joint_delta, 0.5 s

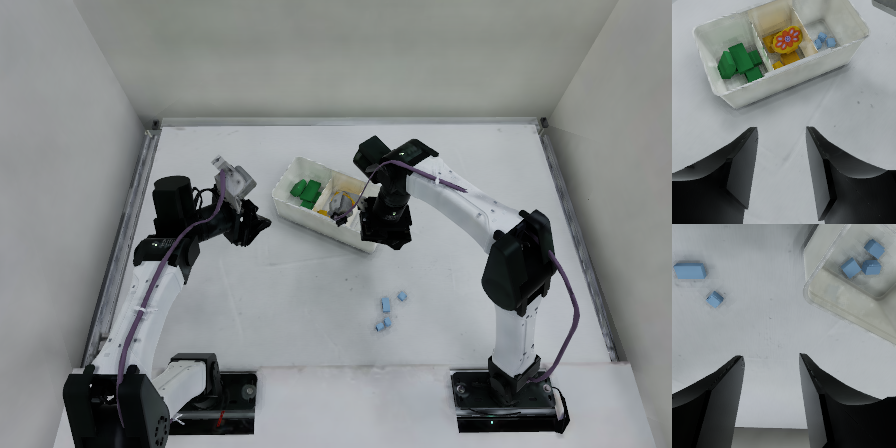R joints 38 112 103 -77 -9 -55, 293 -84 142, -4 16 -99, 100 6 -4, 44. L joints -1 61 46 -15 44 22, 305 192 218, 61 -71 -36, -75 -66 2, 41. Camera -173 42 969, 52 -1 -86, -1 -100 0

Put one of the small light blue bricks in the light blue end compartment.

R560339107683475139501 L500500500500500500499
